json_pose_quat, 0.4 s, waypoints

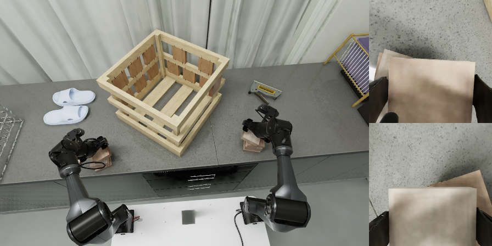R 296 -318 118, 43 5 -90, -44 -86 -26, 77. L 277 373 102, 45 -7 -89, 38 -89 26, 77. Camera -88 1 882, 51 -2 -86, -7 -100 -2
{"right": {"position": [0.296, -0.318, 0.118], "rotation": [0.083, -0.941, 0.253, -0.207], "gripper": 0.077}, "left": {"position": [0.277, 0.373, 0.102], "rotation": [0.088, 0.947, 0.221, 0.217], "gripper": 0.077}}

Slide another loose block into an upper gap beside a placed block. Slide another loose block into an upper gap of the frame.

{"right": {"position": [0.324, -0.258, 0.161], "rotation": [0.333, -0.789, 0.488, -0.168], "gripper": 0.060}, "left": {"position": [0.311, 0.333, 0.152], "rotation": [0.318, 0.771, 0.506, 0.222], "gripper": 0.060}}
